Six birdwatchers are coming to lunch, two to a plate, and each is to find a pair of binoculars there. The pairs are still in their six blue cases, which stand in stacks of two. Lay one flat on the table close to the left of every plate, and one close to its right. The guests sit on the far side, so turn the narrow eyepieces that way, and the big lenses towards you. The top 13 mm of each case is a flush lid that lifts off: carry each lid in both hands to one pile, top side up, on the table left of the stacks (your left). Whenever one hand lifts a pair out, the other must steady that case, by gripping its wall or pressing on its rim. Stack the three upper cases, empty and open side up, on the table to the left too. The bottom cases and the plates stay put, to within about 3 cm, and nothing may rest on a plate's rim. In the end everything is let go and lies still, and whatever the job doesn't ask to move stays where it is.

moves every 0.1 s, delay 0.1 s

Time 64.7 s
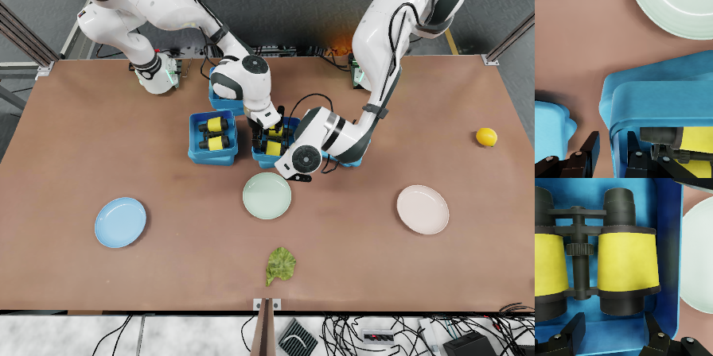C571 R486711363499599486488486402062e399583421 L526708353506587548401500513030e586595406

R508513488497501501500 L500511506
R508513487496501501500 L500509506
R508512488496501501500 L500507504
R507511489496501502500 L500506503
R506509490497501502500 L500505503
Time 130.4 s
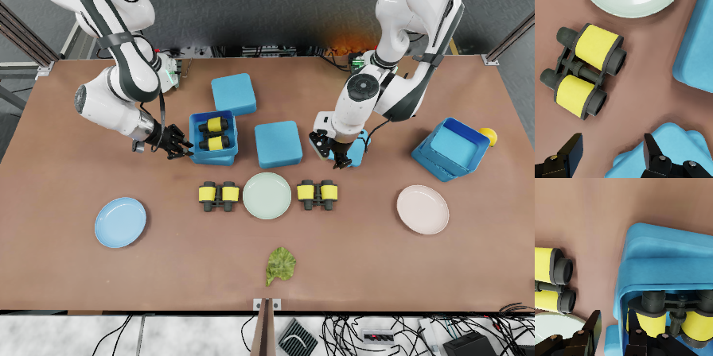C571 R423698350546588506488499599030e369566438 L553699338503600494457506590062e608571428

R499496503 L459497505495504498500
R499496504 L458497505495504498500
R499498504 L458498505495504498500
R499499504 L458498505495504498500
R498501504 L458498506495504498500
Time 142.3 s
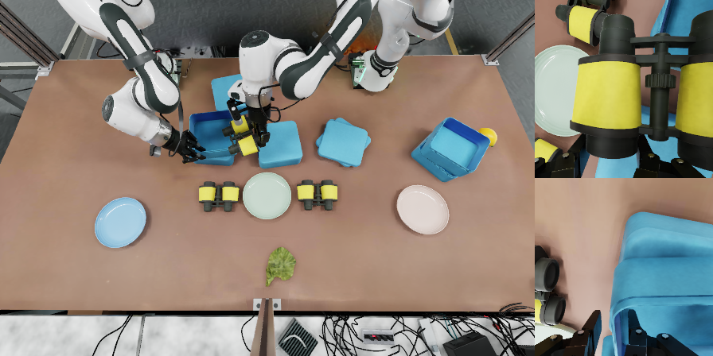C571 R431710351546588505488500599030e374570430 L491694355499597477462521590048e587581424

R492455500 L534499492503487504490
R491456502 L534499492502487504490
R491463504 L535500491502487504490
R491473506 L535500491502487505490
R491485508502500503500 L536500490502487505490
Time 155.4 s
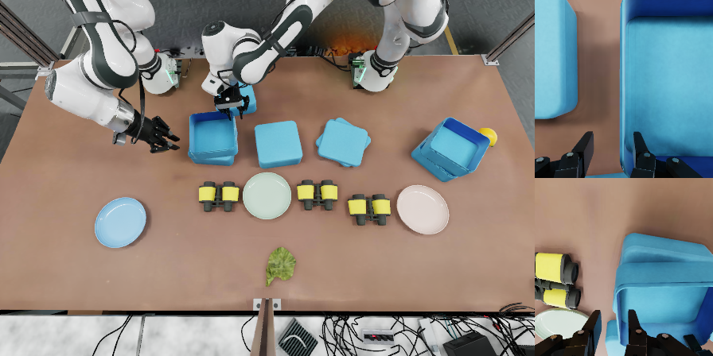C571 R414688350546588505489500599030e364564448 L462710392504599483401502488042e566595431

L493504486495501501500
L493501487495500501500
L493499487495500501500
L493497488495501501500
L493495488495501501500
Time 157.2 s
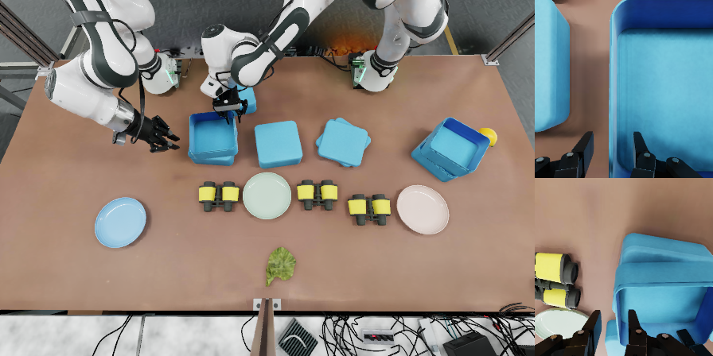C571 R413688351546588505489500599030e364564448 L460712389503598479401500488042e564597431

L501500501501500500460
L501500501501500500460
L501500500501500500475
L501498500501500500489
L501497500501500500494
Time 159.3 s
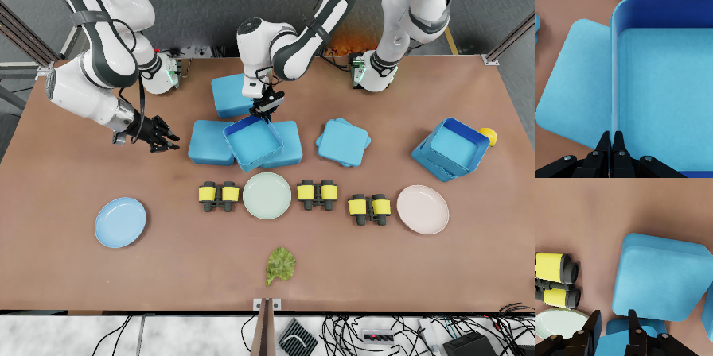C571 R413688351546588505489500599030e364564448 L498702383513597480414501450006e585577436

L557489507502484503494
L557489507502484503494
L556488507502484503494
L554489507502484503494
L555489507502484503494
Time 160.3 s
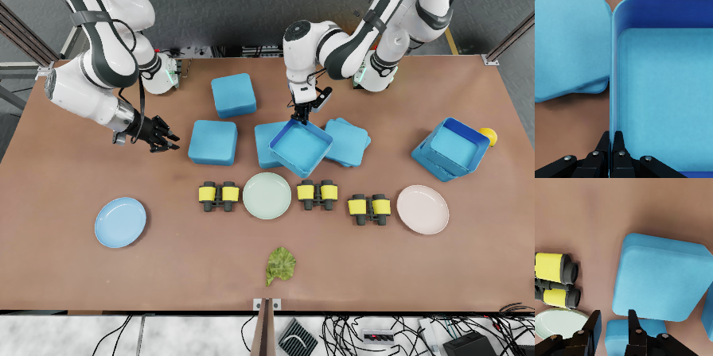C571 R413688351546588505489500599030e364564448 L535699379519597486438501421006e605567443

L553490508502484504494
L553490508501484504494
L552490508501484503494
L551489509501484503494
L551489509501484503494
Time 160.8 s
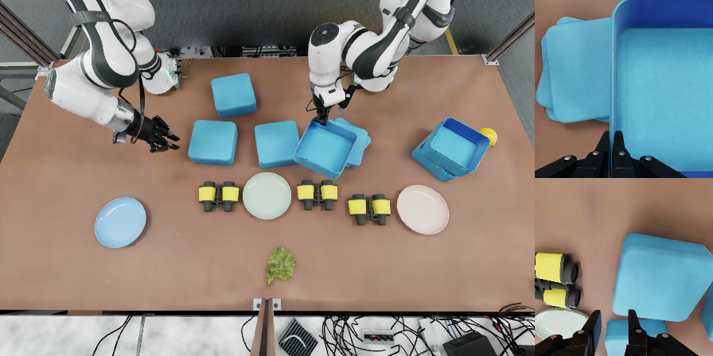C571 R413688351546588505489500599030e364564448 L553697377521597490454501411006e615564448

L550489509501484503494
L552489509501484503494
L552489509501483503494
L551489509501484503494
L551489509500484502494
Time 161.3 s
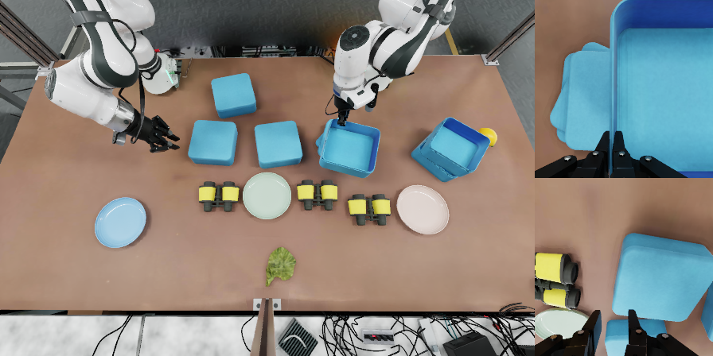C571 R413688351546588505489500599030e364564448 L571696375522597494472500404006e623563453

L551489509500484502494
L550490509500485502494
L551490508500485502494
L551490507499485501494
L550490506499485501494
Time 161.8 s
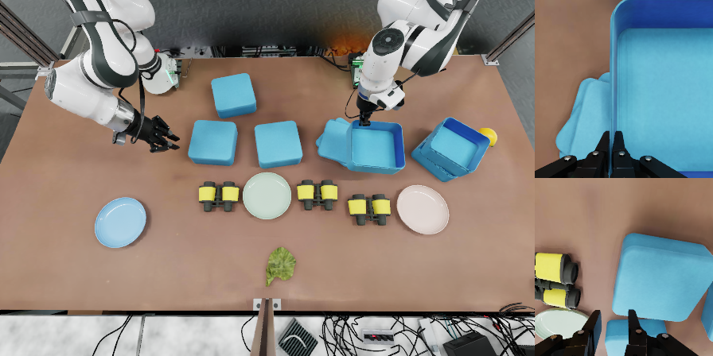C571 R413688351546588505489500599030e364564448 L589694375521598499492501400006e630563459

L551490506499485500494
L551490505499485500494
L550490505499486500494
L550490505498486500494
L550490505498486500494
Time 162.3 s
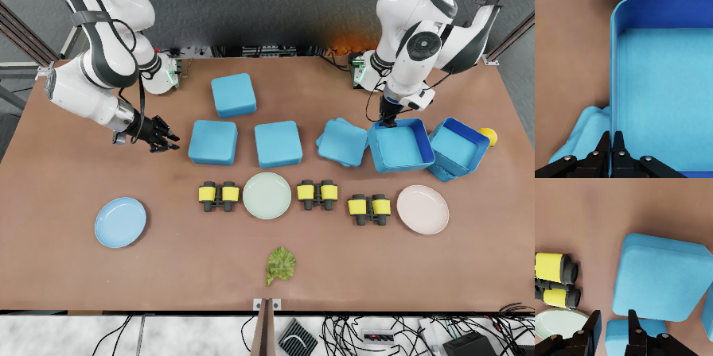C571 R413688351546588505489500599030e364564448 L607692373521598504511502401006e634564464

L548490506498486500494
L548490506499485500494
L548490506499485500494
L547491505499486500494
L547490504499486500494
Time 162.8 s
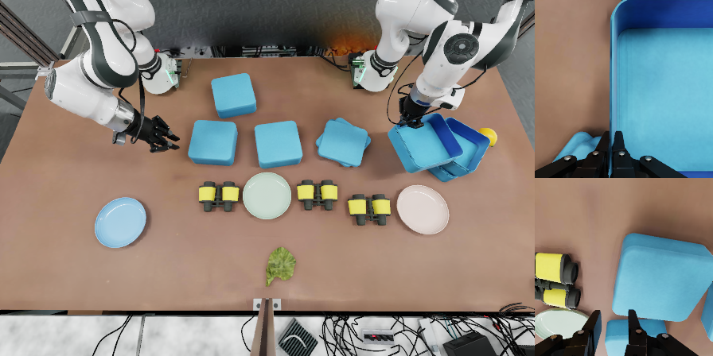C571 R413688351546588505489500599030e364564448 L625691372520598507530501405006e636564468

L546489503499486500494
L546488501499486500494
L546488500499486499494e496501508
L544490500499487499494e495500504
L542493500500488499494
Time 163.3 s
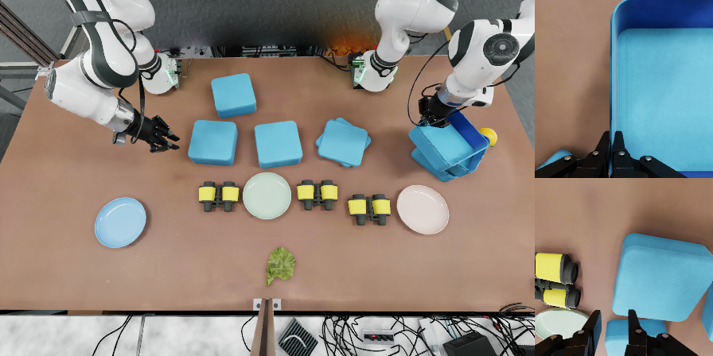C571 R413688351546588505489500599030e364564448 L643689371517598510547500412006e636564470

L538497500501489499494
L536500499501490499494
L534504498502491499494
L532506497502491499494
L528508496502493499494
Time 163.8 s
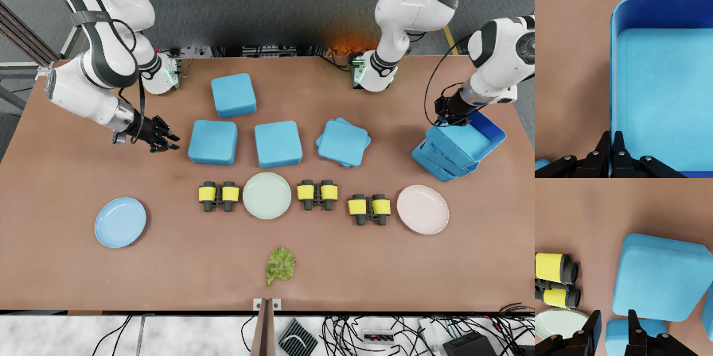C571 R413688351546588505489500599030e364564448 L656688372515598512560500420006e635564469

L524510495501494499494
L516514496501496499494
L509516497
L505513498
L502512498
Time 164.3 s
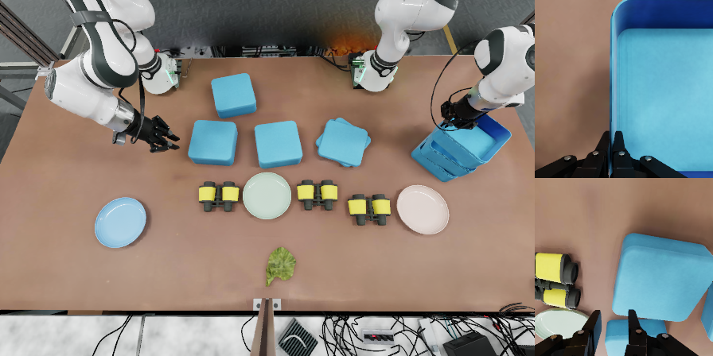C571 R413688351546588505489500599030e364564448 L663692371515598514565501424006e634564463

L501511498
L501510499
L500511499
L500511500
L499511501
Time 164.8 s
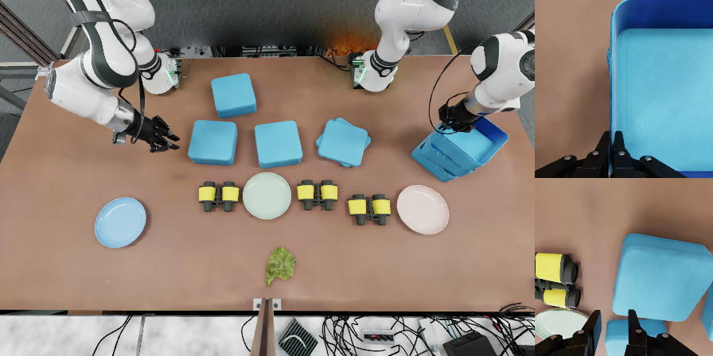C571 R413688351546588505489500599030e364564448 L664696370516598514565501424006e634563459

L499510501
L498510502
L498508502
L498507503
L498506503
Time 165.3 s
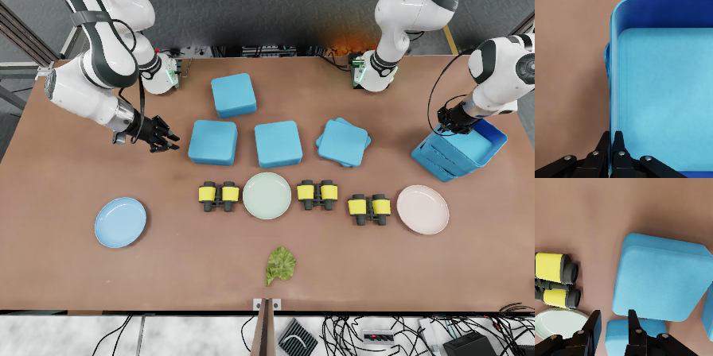C571 R413688351546588505489500599030e364564448 L664698370516598514565500424006e634563457

L498505503
L498505503
L498505503
L498505503
L498505503
L498505503
L498505503
L498505503
L498505503
L498505503
R501501503500497500500 L498505503500499501524
R501502507500494501500 L498505503500499501524
R501503515499487502500 L498504503500499501524
R502505522498482503500 L498503502500500500513
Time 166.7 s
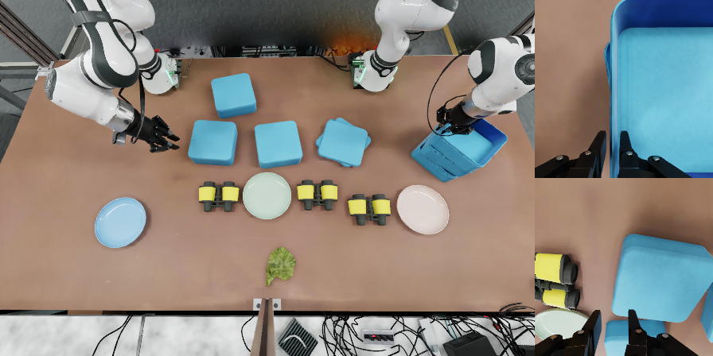C571 R413688351546589506487500599030e364564448 L664699370516598514565500424023e634563456

R502505527498479503494 L497496500
R502505530498477503494 L498491499
R502505532498477503494 L497476497
R502504534497477503500 L496462496
R502504535497477504500 L490455490500506500500
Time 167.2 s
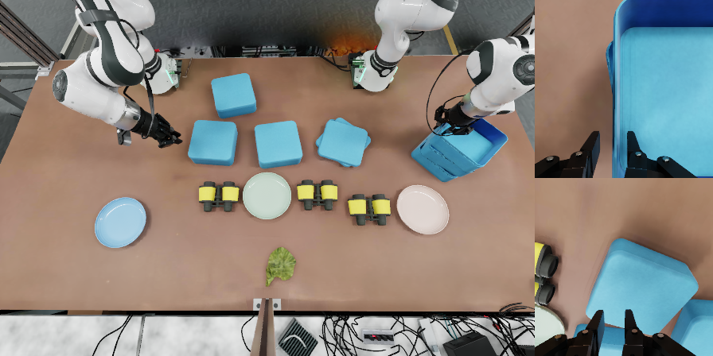C571 R414690358539591514464501593024e365564448 L664699370516598514565500424030e634563456

R501502537497476504500 L484453485499511500500
R501501538497476503500 L476461478499519501494
R500500538497476503500 L471470474500524501494
R499499538497477503500 L469477471501528501494
R499499538497477503500 L468480469502529501500
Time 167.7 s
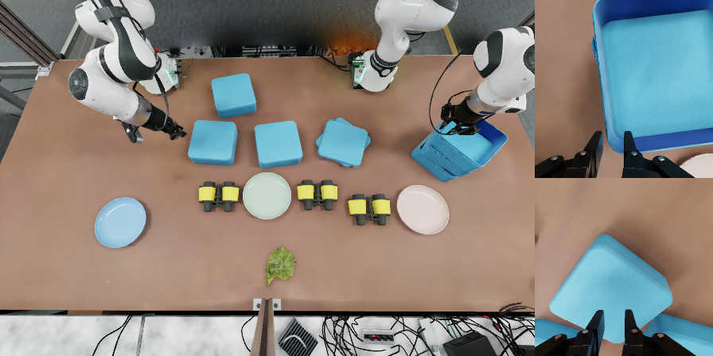C571 R415693367529593521440500580024e365564450 L659688363518598509552498415024e634563460

R500500537496477503500 L468484468502530500500
R500500537496476502500 L469487467502530500500
R501501537496476502500 L468492466502530500500
R501501536496476502500 L467496464502529500500
R502502535495476502500 L466500464502529500500
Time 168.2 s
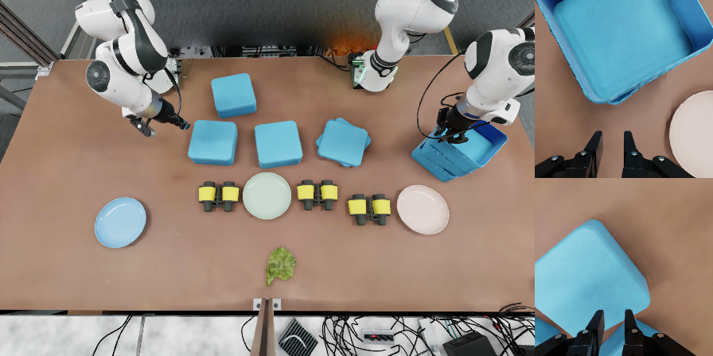C571 R416695377518595524421499562024e365564454 L648684352521598502519498402024e633563457

R503502535495476501500 L464503465502529500500
R503502534495477501500 L463505465502530500500
R503503532494477501500 L463505466502530501500
R504504530494477501500 L463505466502529501500
R506505528493476500500 L463505466502529501500
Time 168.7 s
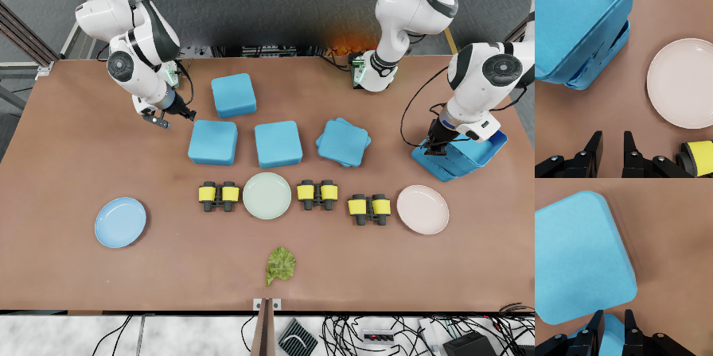C571 R419697386509596525408499539024e365564457 L636687341521598495482499402024e629564449

R508506526493476500500 L462505467502529500500
R509506524493476500500 L461505468502530500500
R511506522493477500500 L459506470502530500500
R512506519493477499500 L458506472501529501500
R514507516493476499500 L457507475501529501500
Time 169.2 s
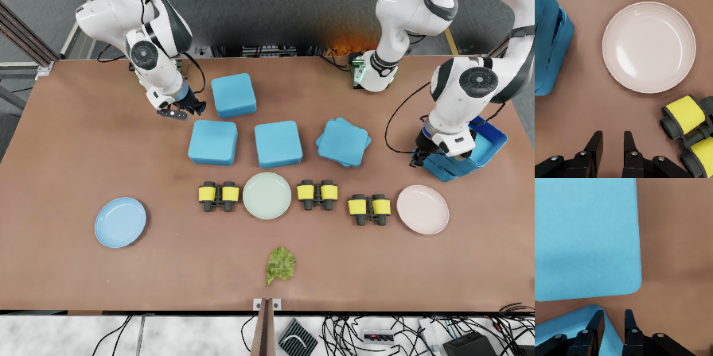C571 R424700394502598521401499513024e366564459 L623690331519598488449500414024e625565440

R515507513493476499500 L456507478501529501500
R515508509494477499500 L457507481501528500500
R514508506495480499500 L461506484501525500500
R512509504497483499500 L466504487501521500500
R508510503498487499500 L475501490501515501500
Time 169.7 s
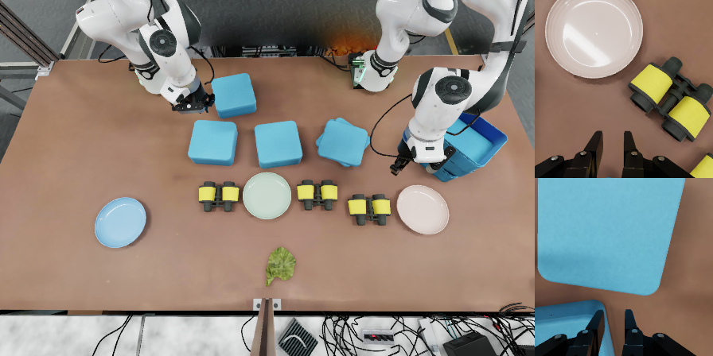C571 R430701397498599513401500489024e367564460 L610694325514597483423500436024e620566435

R508510502499489499500 L479500491501512501500
R508509501499489499500 L481499492501511501500
R508509501499490499500 L481498493501511501500
R509508501500491500500 L481499494501510501500
R509507501500491500500 L481499494501509501500
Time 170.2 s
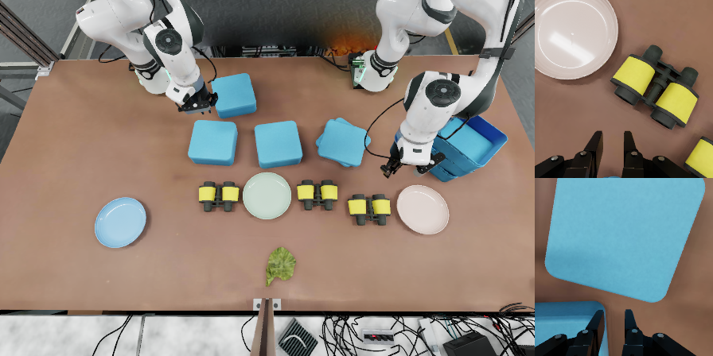C571 R432703397498599510402500479024e368564459 L605696323512598481415501447024e618567432

R510507500500491500500 L482499494501509501500
R510506500500491499500 L482499494501509501500
R509506500500492499500 L484498494501508501500
R507505500500494499500 L486498495501506502500
R506505500500495500500 L489497495501504502500
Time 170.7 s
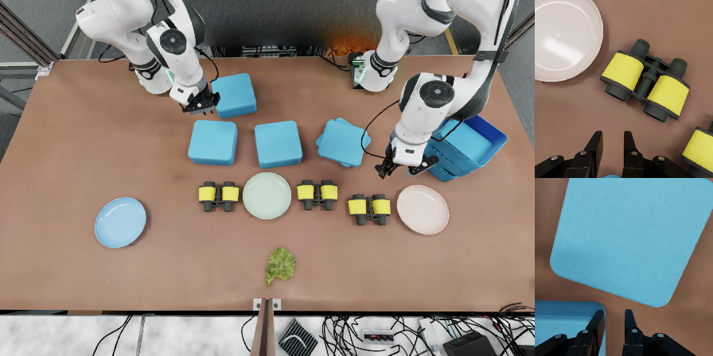C571 R434703397497600509404500473024e369564458 L601697323511598481411501454024e617568431

R505504501500496500500 L491496496501503501500
R505504501501496500500 L492496496
R505504501501497499500 L492496496
R503503500 L493497497
R501502499 L495498499
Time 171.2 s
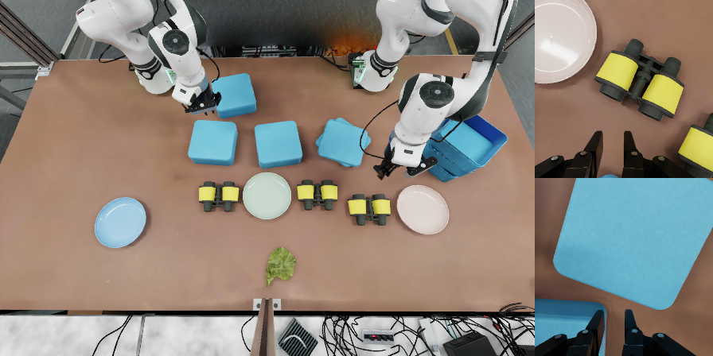C571 R435704397497600509405500469024e370564457 L599697322510598480410500456024e616568431

L498499501
hold
hold
R506501498499495499500 L489504501500508500500
R513503496497488499500 L476507501500516500500
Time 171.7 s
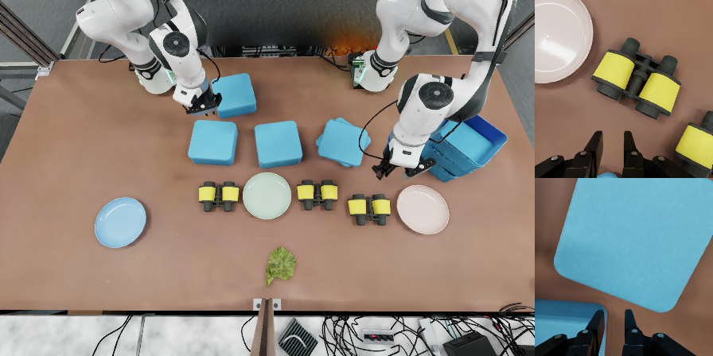C571 R435705396497600509405500468024e370564455 L598696322509598481409501458024e616568430

R519505493496483499500 L465511504500523501500
R522508491496481499500 L460513506499526501500
R523509490497480499500 L460515509499527501500
R524509488497480498500 L462515512498527501500
R524509487497479498500 L463515516498527501500
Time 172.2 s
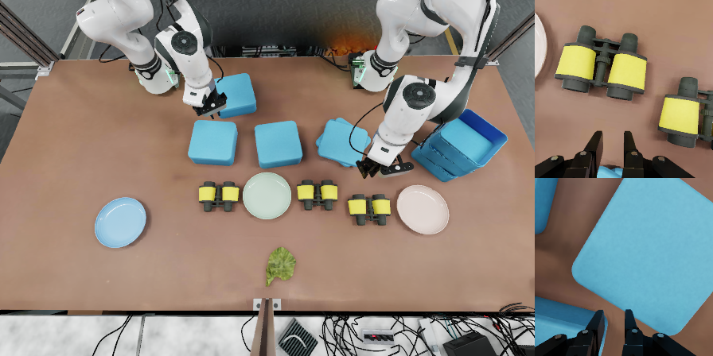C571 R442706393498600504414501449024e373565451 L585700324503598481401501486024e613569429

R523508487497479498500 L465514519498527501500
R523507487497479498500 L466512523498527501500
R523507487497480497500 L468511525498527501500
R523506486497480497500 L470511528498527501500
R522506486497480497500 L472510531498527501500
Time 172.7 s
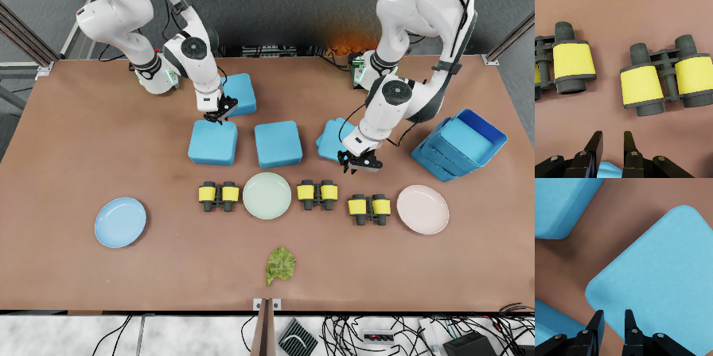C571 R449709388502600500431501428024e377566444 L571705330496598481402500522024e610570429

R521505485498479497500 L474510533498527501500
R521505484498479496500 L475509535498527501500
R521505483498479496500 L476507537498527501500
R520505481499480496500 L477506537498527501500
R519505480499480496500 L478505538498527501500
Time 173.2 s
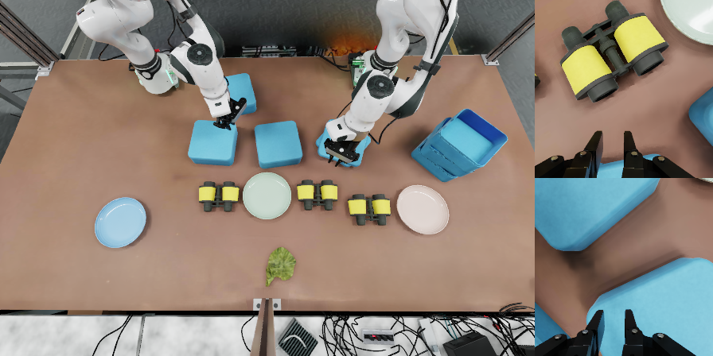C571 R457710383507600498453502412024e381569438 L559710342489598485417500555024e608570430

R519505480499480496500 L479504538497527501500
R520505481499480495500 L480502539497527501500
R521504482499480495500 L481502540497527502500
R522504483499480495500 L483500541497527502500
R523503484500481494500 L485499541497527501500
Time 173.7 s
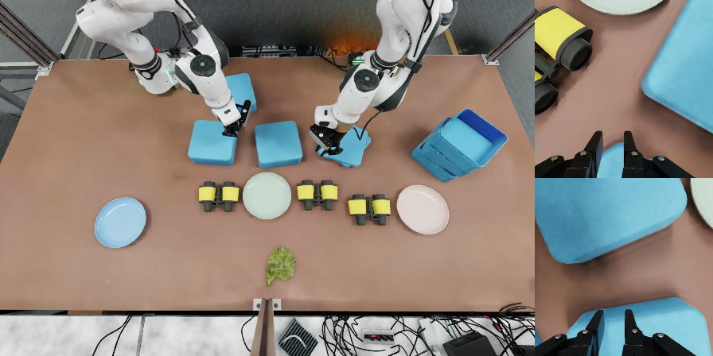C571 R463712375512599498479501402024e384572431 L548714355484598490442498581024e606570431

R523503484500481494500 L488498541497527501500
R523503484500481494500 L489497541497527501500
R523505486501482494500 L491498539497525501500
R522507487501483494500 L494500536496523501500
R518515491501488495500 L499508527496517500500
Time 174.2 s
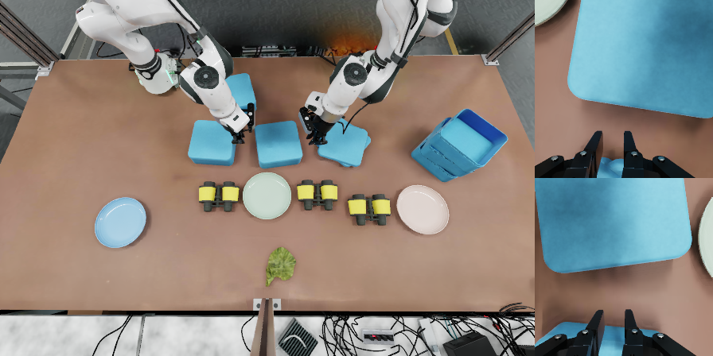C571 R469714369517599500505499400024e387576424 L539717370480598498474497596024e605570433

R515520495501493496500 L503514518496511500500
R511518499502496497500 L505513510496506500500
R510516501501498498500 L503515504497503501500
R510513501 L500516501
R510509501 L499514499
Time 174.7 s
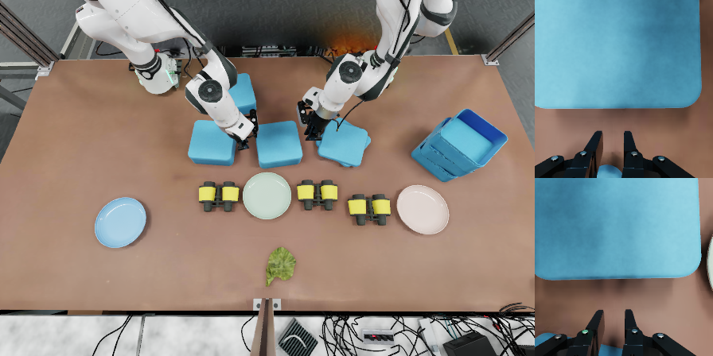C571 R473721367520598503514500401024e390580417 L538722376480598499486498599024e603570432

R511505502 L496510498
R513501502 L494505497
R514499502 L491502496
R513498501 L491500496
R512498501 L490500497
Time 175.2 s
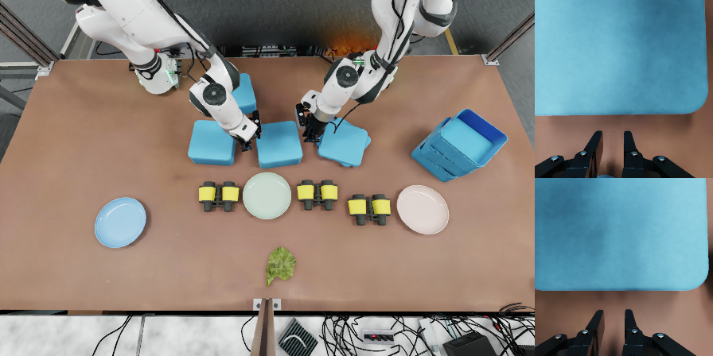C571 R476724367521598503515500401024e391583415 L536725376479598500487498599024e601572429

R511498501 L491500497
R508498501 L494500497
R506498501 L497500497498498499500
R503498500 L500500497498498499500
R502498500 L502500496497498499500
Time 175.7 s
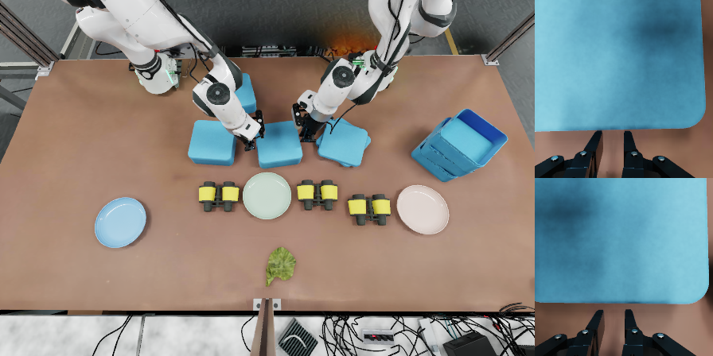C571 R479724368521598503516499401024e393584415 L533725376478598500487498599024e600573428

R502498500 L504500496
R502498501 L504500496
R502498501 L504500497
R501498502 L503500499
R500498501 L503501501
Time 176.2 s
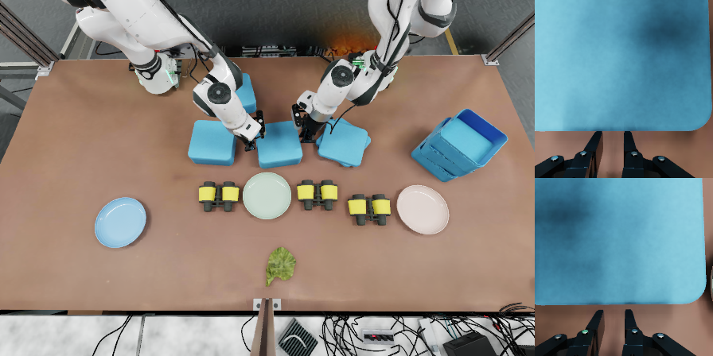C571 R479724367521598502514499401024e393584415 L533725375479598498486499599024e600573428

R500499501 L503501502
L502500502
hold
hold
hold
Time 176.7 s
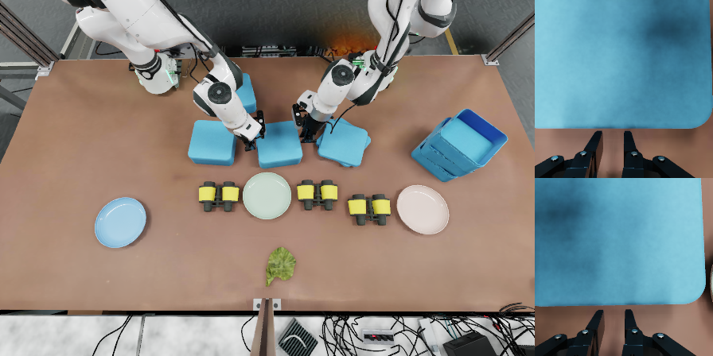C571 R479724367521598502514499401024e393584415 L534725375479598497486500599024e599573428

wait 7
R500500500 L495497499
R501500501 L490496499
R502500501 L485496498
R502500501 L481496497
R506500501 L482498496
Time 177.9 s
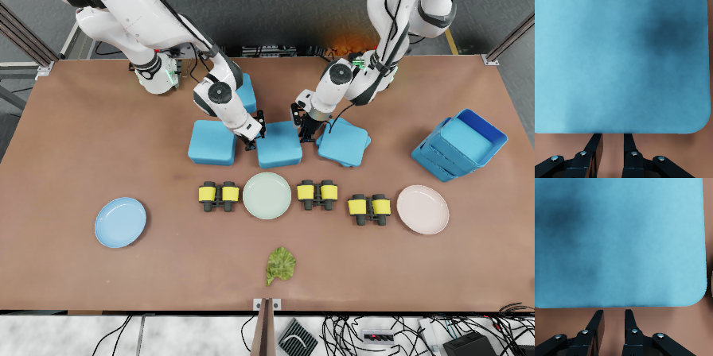C571 R480724368521598503514500401024e393584415 L532725375479598496486501599024e599573428

R510500502 L481499496
R516500502 L483500496
R521500503 L484500496
R524500503 L487501496
R526500504 L488500497
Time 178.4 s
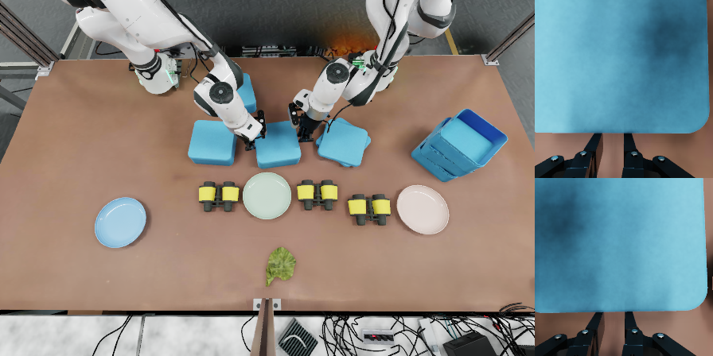C571 R479723368519598503514500401024e393584415 L531724375480598496485501599024e599573429

R526495504 L488495497
R526490504 L487490496
R528480504499501497500 L489480496
R530471505499501496500 L490470496501502502500
R536468508499504496500 L497467494500504503500
